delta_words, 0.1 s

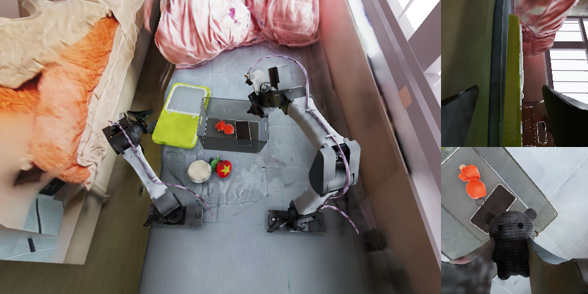R 147 740 579, -38 74 55, 74 -11 66, 37. L -336 931 685, 41 0 91, -2 -100 1, 86. Camera 940, -1 88 48, 100 1 0

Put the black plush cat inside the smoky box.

R right 3 down 25 away 5 tipnear 3 cw 17 tipright 3 close 15 L right 0 open 1
